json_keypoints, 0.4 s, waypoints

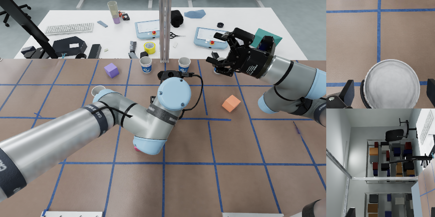R 606 -149 426, 50 87 0, -1 0 -100, 87. L 541 -21 202, 50 0 -87, -1 -100 0, 88. Camera 201 0 734, 49 0 -87, 1 -100 0
{"right": {"points": [546.6, -253.5, 426.7, 606.7, -149.5, 479.8, 606.0, -149.4, 372.9]}, "left": {"points": [481.0, -21.1, 306.5, 540.4, -74.8, 202.2, 541.1, 32.8, 202.7]}}

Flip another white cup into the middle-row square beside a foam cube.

{"right": {"points": [547.9, -253.6, 426.1, 607.4, -149.1, 479.2, 606.9, -149.3, 371.9]}, "left": {"points": [480.1, -21.0, 310.0, 539.4, -74.8, 205.7, 540.2, 32.7, 206.1]}}
